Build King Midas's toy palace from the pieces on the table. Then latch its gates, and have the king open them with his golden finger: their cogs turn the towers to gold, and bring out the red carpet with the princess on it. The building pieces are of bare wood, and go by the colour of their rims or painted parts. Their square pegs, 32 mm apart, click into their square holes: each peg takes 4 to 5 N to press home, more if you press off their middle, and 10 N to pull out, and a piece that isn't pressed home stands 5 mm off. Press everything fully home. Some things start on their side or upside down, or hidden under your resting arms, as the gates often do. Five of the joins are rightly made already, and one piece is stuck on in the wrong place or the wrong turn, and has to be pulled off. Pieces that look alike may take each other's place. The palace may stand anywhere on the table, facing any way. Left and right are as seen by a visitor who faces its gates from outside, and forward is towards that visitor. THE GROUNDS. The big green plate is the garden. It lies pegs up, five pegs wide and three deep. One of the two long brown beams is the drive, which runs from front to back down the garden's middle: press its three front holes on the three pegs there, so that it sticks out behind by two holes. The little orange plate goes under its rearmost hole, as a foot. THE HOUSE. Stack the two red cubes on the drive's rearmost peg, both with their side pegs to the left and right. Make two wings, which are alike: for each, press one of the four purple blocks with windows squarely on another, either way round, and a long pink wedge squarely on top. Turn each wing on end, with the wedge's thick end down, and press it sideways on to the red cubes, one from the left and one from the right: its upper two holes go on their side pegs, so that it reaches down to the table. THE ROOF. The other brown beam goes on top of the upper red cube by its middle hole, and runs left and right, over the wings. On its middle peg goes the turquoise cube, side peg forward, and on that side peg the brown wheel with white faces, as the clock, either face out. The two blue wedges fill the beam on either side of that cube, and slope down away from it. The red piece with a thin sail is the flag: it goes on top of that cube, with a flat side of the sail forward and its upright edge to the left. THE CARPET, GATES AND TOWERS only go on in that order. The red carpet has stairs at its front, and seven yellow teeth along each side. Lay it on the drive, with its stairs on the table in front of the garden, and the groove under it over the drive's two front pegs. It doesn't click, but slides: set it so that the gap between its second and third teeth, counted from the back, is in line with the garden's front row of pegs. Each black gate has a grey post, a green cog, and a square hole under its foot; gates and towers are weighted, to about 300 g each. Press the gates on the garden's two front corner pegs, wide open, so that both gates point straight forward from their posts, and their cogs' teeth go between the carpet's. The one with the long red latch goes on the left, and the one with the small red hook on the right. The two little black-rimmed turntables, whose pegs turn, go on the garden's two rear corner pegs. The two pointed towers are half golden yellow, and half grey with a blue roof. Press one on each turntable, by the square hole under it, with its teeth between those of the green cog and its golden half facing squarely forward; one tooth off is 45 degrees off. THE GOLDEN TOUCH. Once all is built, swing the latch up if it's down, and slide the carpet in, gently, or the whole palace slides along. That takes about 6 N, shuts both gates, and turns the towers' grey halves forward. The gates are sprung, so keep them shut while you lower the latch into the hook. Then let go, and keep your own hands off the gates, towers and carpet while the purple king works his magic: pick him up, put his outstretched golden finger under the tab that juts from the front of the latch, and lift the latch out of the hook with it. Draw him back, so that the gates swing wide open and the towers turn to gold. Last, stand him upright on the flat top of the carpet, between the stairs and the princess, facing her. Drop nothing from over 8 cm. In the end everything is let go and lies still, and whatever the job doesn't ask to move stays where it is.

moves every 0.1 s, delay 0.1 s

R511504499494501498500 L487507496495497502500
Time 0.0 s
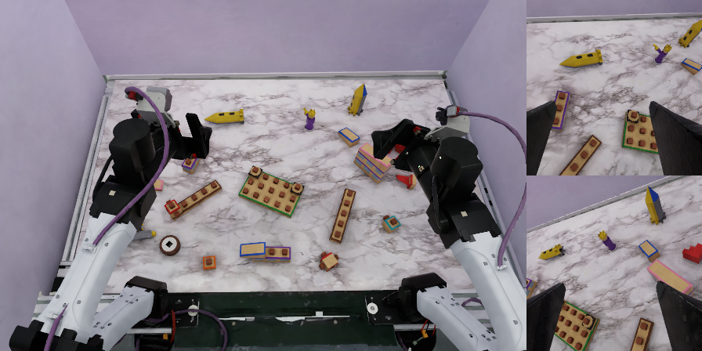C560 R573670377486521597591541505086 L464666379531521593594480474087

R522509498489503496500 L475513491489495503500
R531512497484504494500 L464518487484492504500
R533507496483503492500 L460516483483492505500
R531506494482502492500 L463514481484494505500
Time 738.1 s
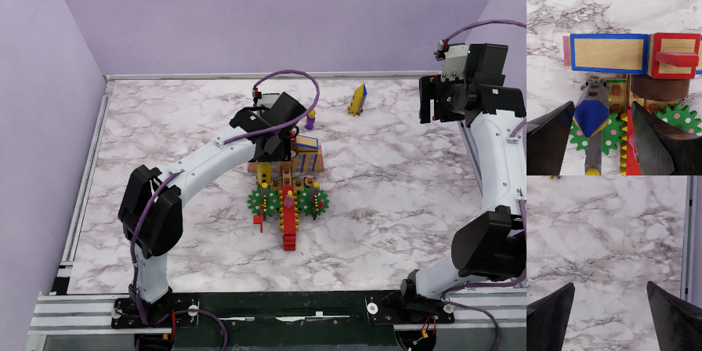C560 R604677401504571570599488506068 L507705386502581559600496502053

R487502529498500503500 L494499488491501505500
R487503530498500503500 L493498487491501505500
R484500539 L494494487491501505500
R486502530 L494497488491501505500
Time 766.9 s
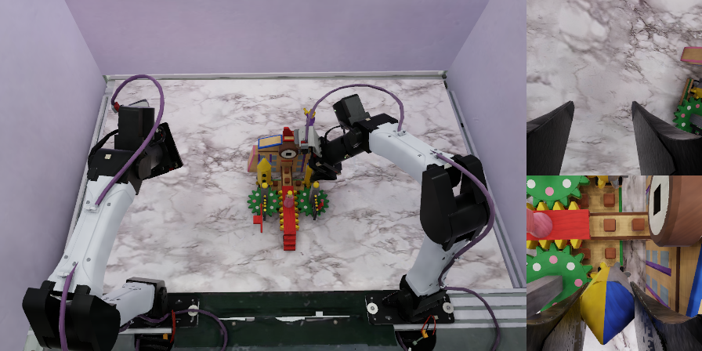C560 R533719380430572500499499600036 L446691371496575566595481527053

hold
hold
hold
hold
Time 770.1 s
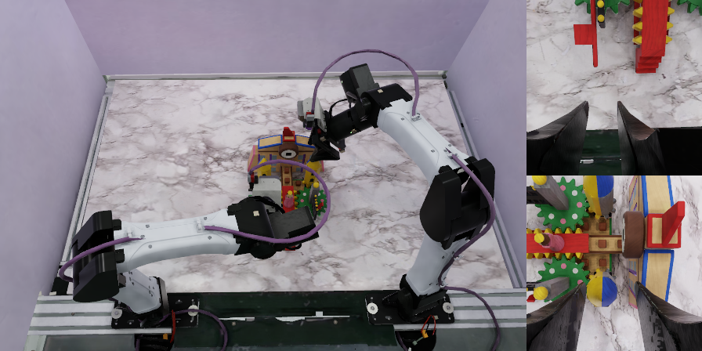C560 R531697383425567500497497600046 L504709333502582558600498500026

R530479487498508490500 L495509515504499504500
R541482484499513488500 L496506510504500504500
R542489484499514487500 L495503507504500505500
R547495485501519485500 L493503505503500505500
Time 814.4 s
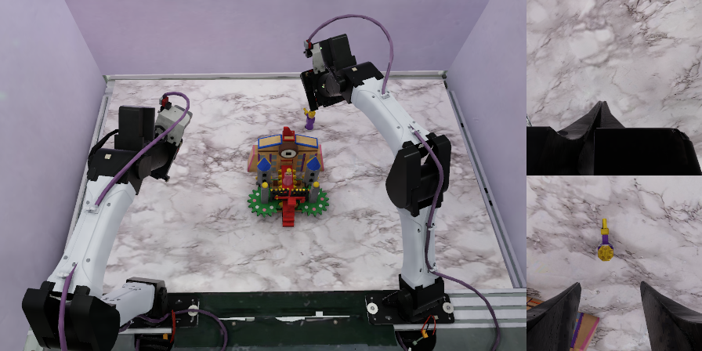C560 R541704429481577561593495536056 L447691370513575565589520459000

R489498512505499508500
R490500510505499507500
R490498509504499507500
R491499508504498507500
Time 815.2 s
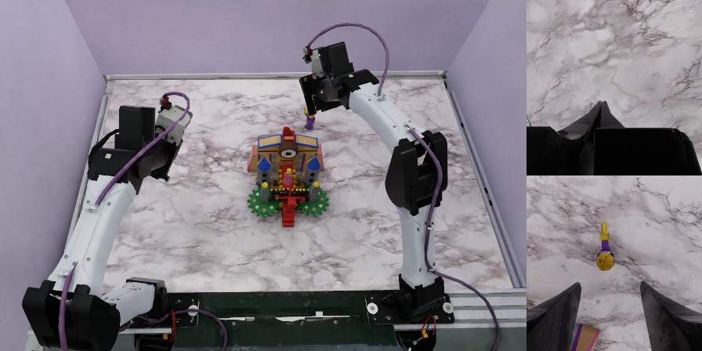C560 R541710430480576561593496536056 L447691370513575565589520459000

R492489508505499507500
R491489508504498507500
R491489507504498507500
R492488507504499506500
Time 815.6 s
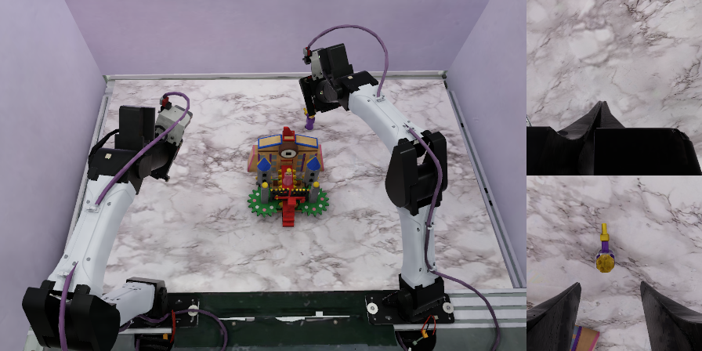C560 R540711431480576562593496536056 L447691370513575565589520459000

R492488507504499506500
R492488507504499506500
R492489507504498506500
R492488507504498506500
R491488507504498506500
R492488507504498506500
R492488507504499506500
R492488507504498506500
R492488507504498506500
R492488507504498506500
R492488507504499506500
R492488507504499506500
R492488507504499506500
R492488507504498506500
R492488507504498506500
R493489506503499506500
R494490505503499505500
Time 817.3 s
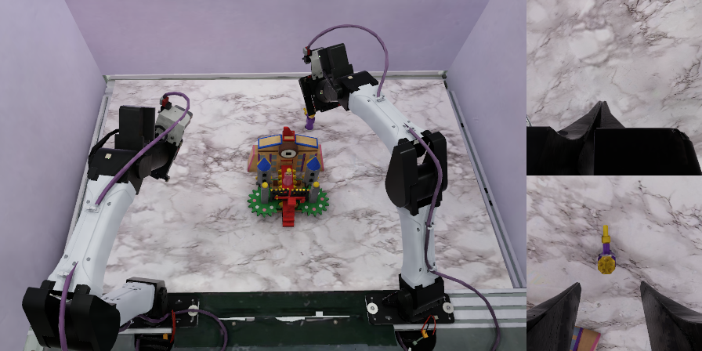C560 R540710431479575562593497536056 L447691370513575565589520459000

R494490505503499505500
R494490505503499505500
R495490505503499505500
R494496506503499504500
R494502507503499504500
R494509507502499504500
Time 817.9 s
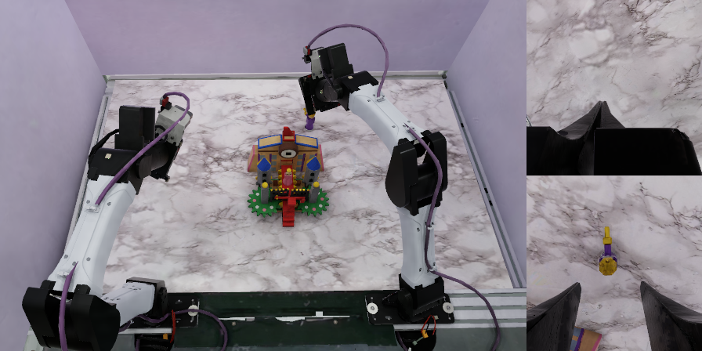C560 R540710432478575563593497536056 L447691370513575565589520459000

R495515507501498503500
R495518507501498503500
R494519508501498503500
R495520507501498503500
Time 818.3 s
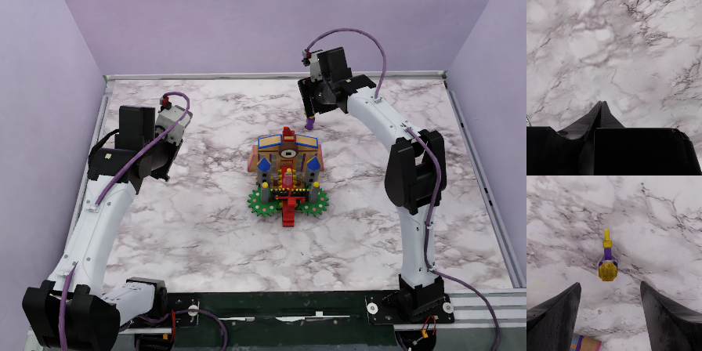C560 R539714432478575563593498536056 L447691370513575565589520459000

R494518508501498503500
R494517507502498503500
R494516507502498503500
R495517507502498503500
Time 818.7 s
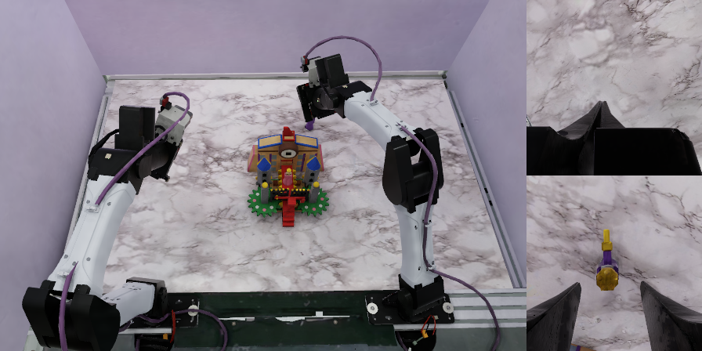C560 R539720433478575562593498536056 L447691370513575565589520459000

R494517508502498503500
R494516508502498503500
R495514507502498503500
R495512506502498503500
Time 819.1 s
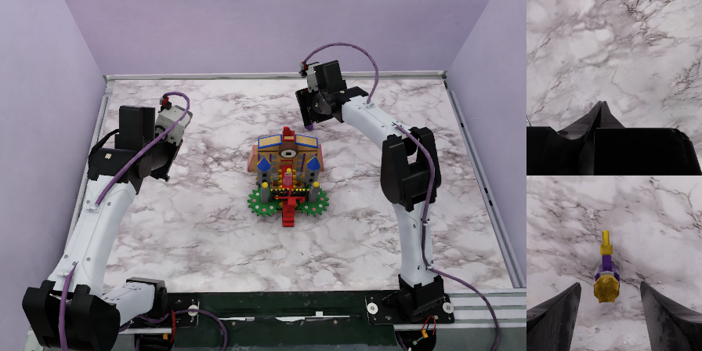C560 R539725433478575562593498536056 L447691370513575565589520459000

R495507505502498503500
R495506506502498503500
R495507505502498503500
R495509505501499503500
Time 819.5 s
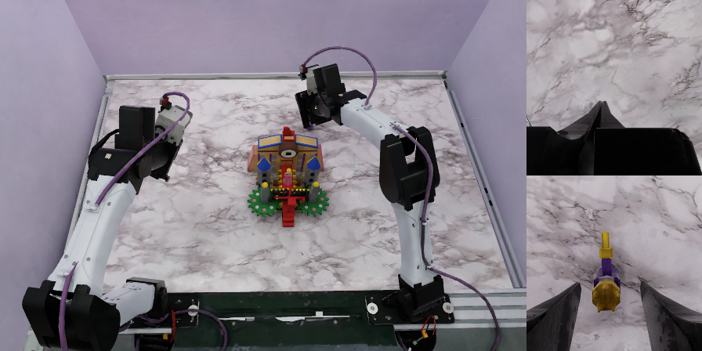C560 R539728434478575562593498536056 L447691370513575565589520459000

R496510504501498503500
R496508504501498503500
R496505504501498503500
R496502504501499503500
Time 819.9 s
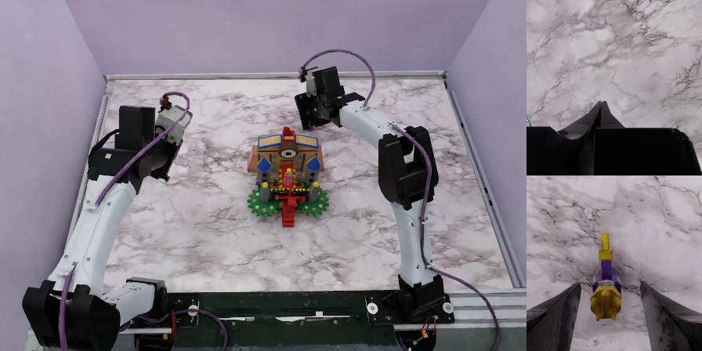C560 R539730434478575562593498536056 L447691370513575565589520459000

R496501504501499503500
R496501504501499503500
R496500504501499503500
R496500504501499503500
R496500504501499503500
R496500504501499503500
R496500504501499503500
R496500504501499503500
R497499503
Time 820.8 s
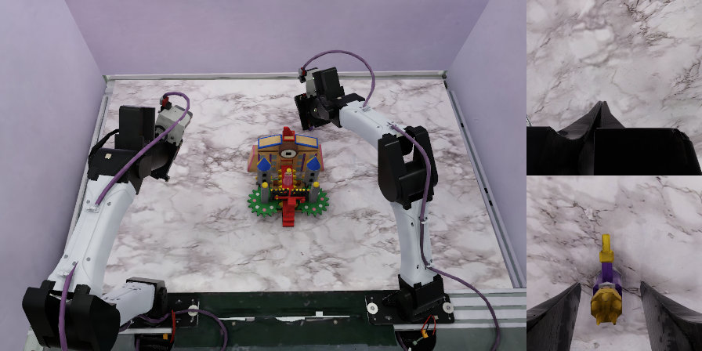C560 R538731434477575562593499537056 L447691370513575565589520459000

R497497502
R498497502
R498497501
R499497501
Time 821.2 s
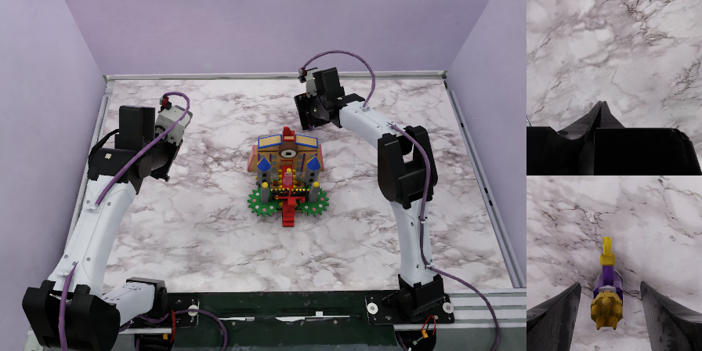C560 R538731435475574562593500537056 L447691370513575565589520459000

R499498501
R499497501
R499498501
R499497501
R499498501
R499498501
R499498501
R499498501
R499498501
R499498501501500500460
R499498501501500500460
R499498500501500500460
R500498500500500500477
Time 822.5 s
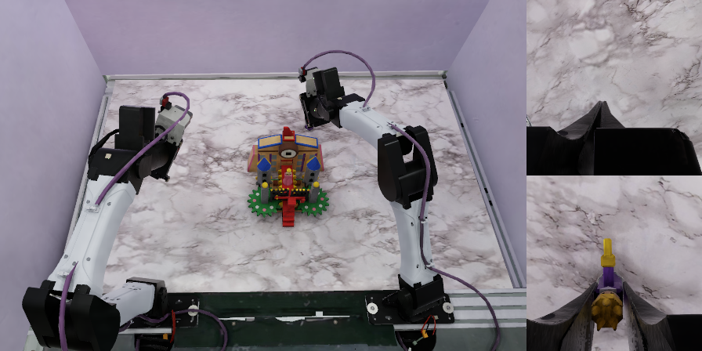C560 R538731435475574563593500537023 L447691370513575565589520459000

R500499500500500500477
R500498500500500500477
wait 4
R499488501
R499478501
R497459495
R495442490
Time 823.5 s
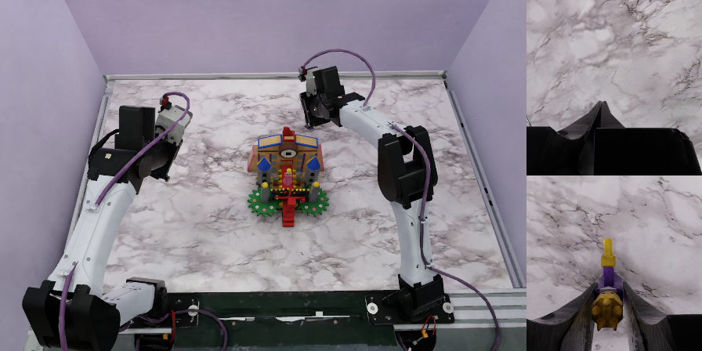C560 R538729435475574562593500537023 L447691370513575565589520459000

R492432475498501500490
R490420463498502501490
R490427468
R488425462501502501490
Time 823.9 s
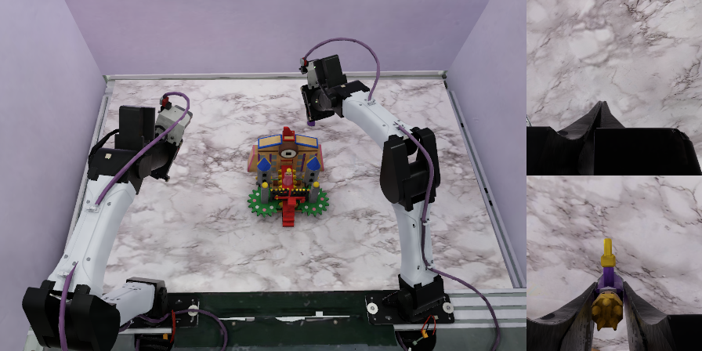C560 R537719431476577559593502535023 L447691370513575565589520459000

R490430456500502500490
R494435446498503499490
R496433438497504499490
R499443453499503500490
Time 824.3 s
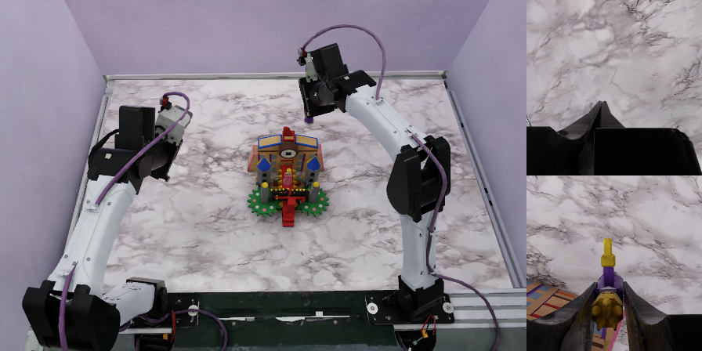C560 R534703420476578558594504534023 L447691370513575565589520459000

R503445451499504499490
R506448448499504499490
R508448437497505498490
R507443428498505498490
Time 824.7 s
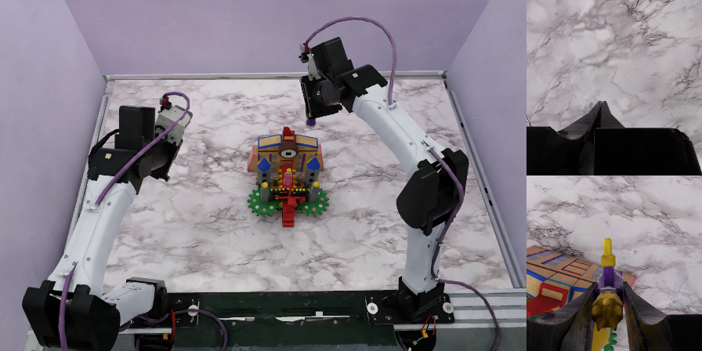C560 R533691408477580556595505532023 L447691370513575565589520459000

R507453444499504499490
R509462450499505498490
R510471454498506498490
R509476450497506496490
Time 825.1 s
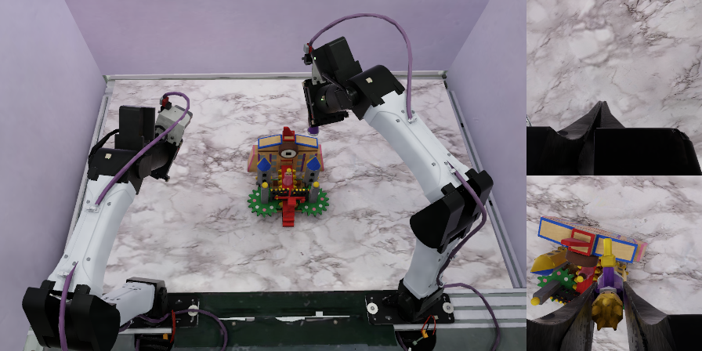C560 R533679393478580555595507529023 L447691370513575565589520459000

R507478457498504497490
R506476455499505497490
R507477454500506497490
R506477448500508497490
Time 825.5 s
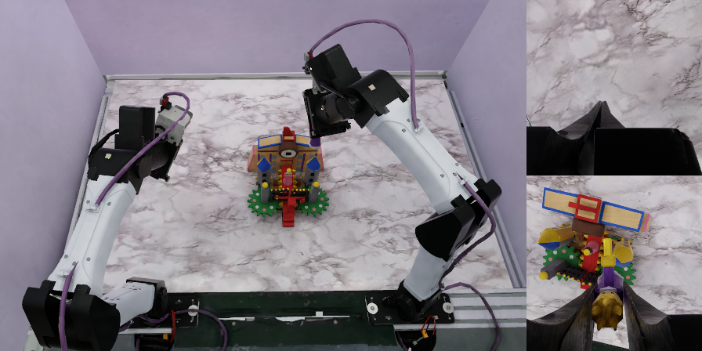C560 R532676382481583552596506526023 L447691370513575565589520459000

R506479457500506498490
R507480457501508498490
R508482457502509498490
R505482452503510497490
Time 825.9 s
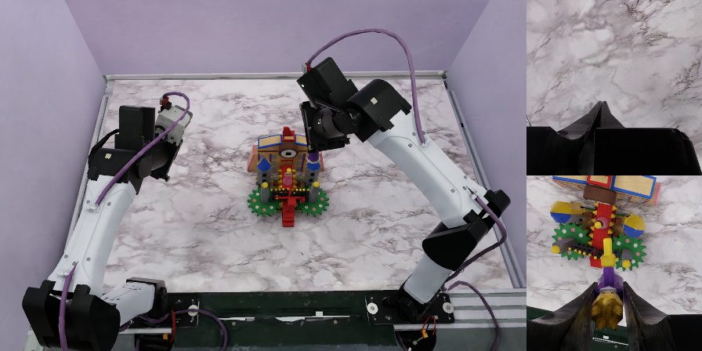C560 R530673370484585551597506522023 L447691370513575565589520459000

R505483460503508498490
R506480462506510501490
R505477465508512504490
R502473462511512506490
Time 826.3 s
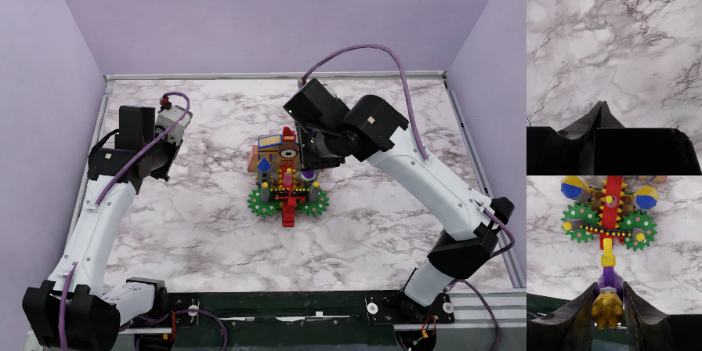C560 R526670358485584552598507517023 L447691370513575565589520459000

R495485460511511506490
R493500467510512505490
R493513476509512503490
R493525486508511500490
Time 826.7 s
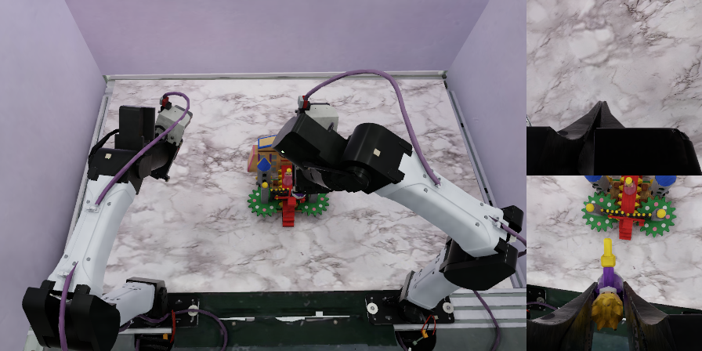C560 R521668345483580558598513512023 L447691370513575565589520459000

R491529493508509500490
R492531495508508499490
R496519498508506500490
R497520498508505500490
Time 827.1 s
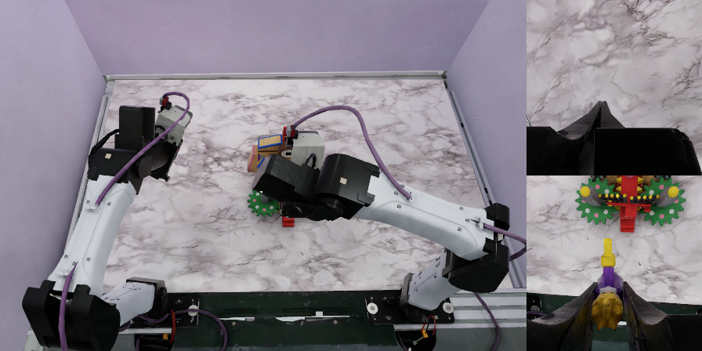C560 R517680340489579560599510506023 L447691370513575565589520459000

R499525499508504499490
R501535496508503496490
R502524497507502497490
R503522498508502498490
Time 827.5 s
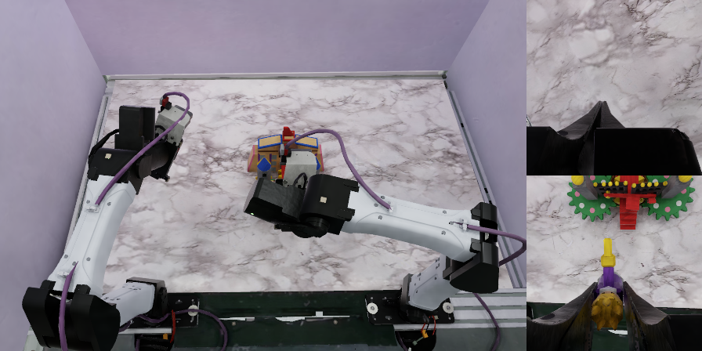C560 R516691338492579561600507504023 L447691370513575565589520459000

R504525498508502498490
R507536496508502496490
R507525496508501496490
R507524500508501497490
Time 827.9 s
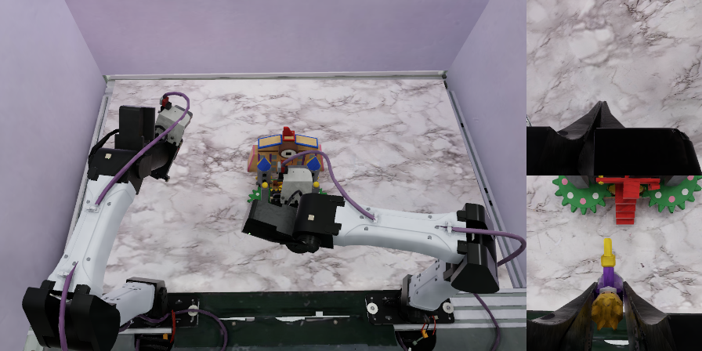C560 R516702335495579562600504503023 L447691370513575565589520459000

R509526503509501497490
R513537502509501495490
R512526502508501496490
R508521507508500497490
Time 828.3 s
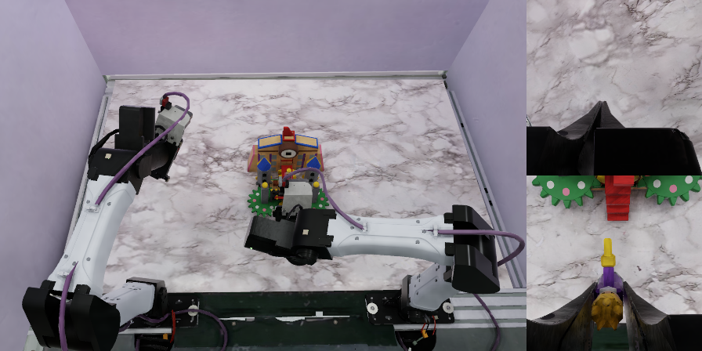C560 R518713334497578563600502502023 L447691370513575565589520459000

R506518512508500498490
R510521514508500496490
R511516512507500495490
R510511516507500495490
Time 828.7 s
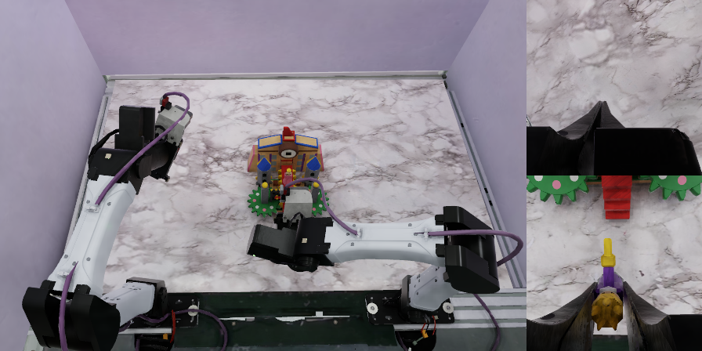C560 R519720334496577564600503502023 L447691370513575565589520459000

R509506518507500495490
R510506519507499494490
R511506517506499493490
R512505514506499493490
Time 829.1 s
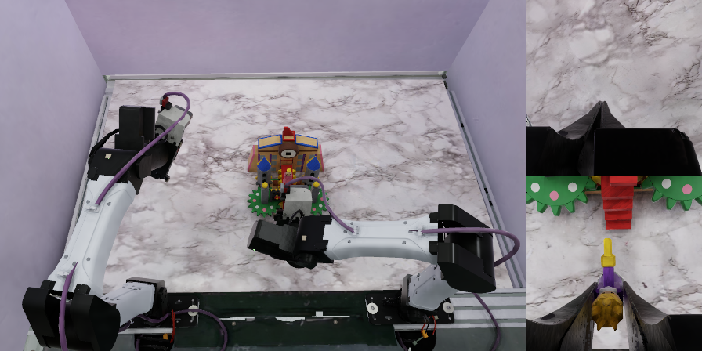C560 R518722338495576565600505501023 L447691370513575565589520459000

R512504513505499493490
R513504512505499493490
R513505513505499493490
R513506511505499493490
